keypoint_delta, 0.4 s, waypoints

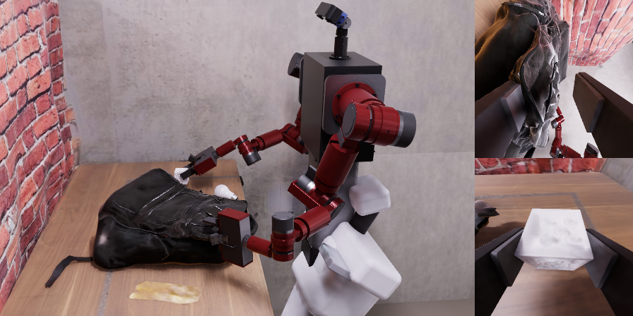R -219 815 2055, -85 52 -1, -1 1 100, 53. L -82 734 1400, -73 8 67, -8 -100 3, 42. Camera 880, 0 34 94, 100 0 0

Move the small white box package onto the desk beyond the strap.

R499505500500501511500501489 L501514499502486499497495501
